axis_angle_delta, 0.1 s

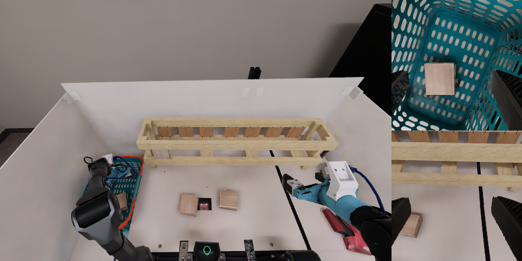R 203 -276 495, 79 4 -61, 4 -100 -1, 95. L 351 491 202, 25 14 -96, 33 -94 -5, 94. Camera -49 71 1009, 67 1 -74, -1 -100 -2

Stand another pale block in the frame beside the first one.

right position: 0.0 0.0 0.0
left position: -1.6 1.0 -2.5; rotation: -0.29 0.96 -0.02 5.5; gripper: 9.5
